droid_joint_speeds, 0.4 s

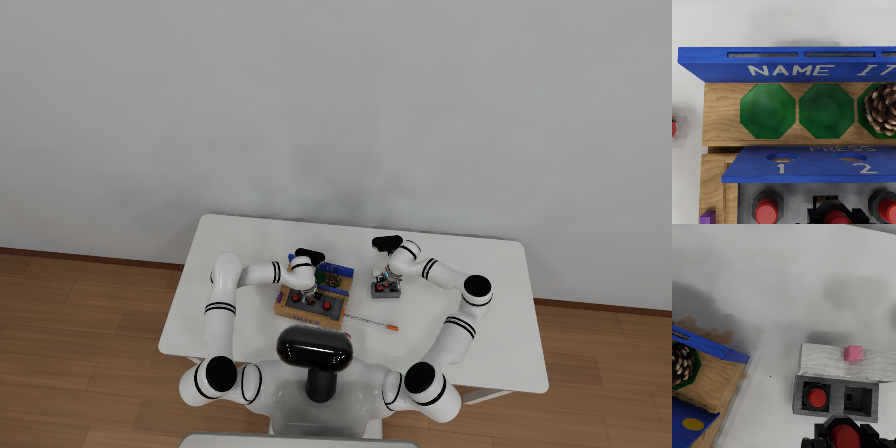R joints 63 70 32 82 84 -65 -137, 395 -201 155, 15 3 -99, 16 -99 -1, 32. L joints -80 -93 156 77 102 64 -244, 342 67 106, 11 -3 -99, -21 -98 0, 32. Camera -112 -28 1396, 51 1 -86, 4 -100 1

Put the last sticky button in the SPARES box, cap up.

[-0.07, 0.02, -0.06, -0.29, 0.06, 0.13, -0.23, 0.65, 0.00, 0.00, 0.00, 0.00, 0.00, 0.00, 0.00, 0.66]
